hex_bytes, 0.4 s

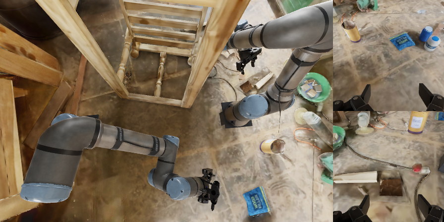R 533 1077 495, 41 72 -56, -81 0 -59, 87. L 217 903 -183, 60 79 -12, -20 0 -98, 87. Camera 1229, -1 98 20, 100 1 0

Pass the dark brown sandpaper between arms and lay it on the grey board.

done
